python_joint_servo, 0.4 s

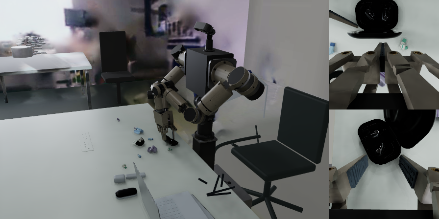R joints 141 -96 12 74 -127 54 -6, 278 40 16, 11 61 -79, 99 -17 0, 54. L joints -127 -110 152 -79 -36 111 89, 339 117 67, -16 -5 -99, -28 96 -1, 0. Camera 904 1675 854, -32 -88 -34, -94 34 0
right.servo_j([2.460, -1.667, 0.201, 1.299, -2.223, 0.944, -0.110])
right.gripper.move(0.054)
left.servo_j([-2.220, -1.918, 2.646, -1.372, -0.635, 1.945, 1.559])
left.gripper.move(0.000)

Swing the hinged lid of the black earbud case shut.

right.gripper.move(0.048)
left.servo_j([-2.179, -1.929, 2.683, -1.487, -0.637, 2.016, 1.464])
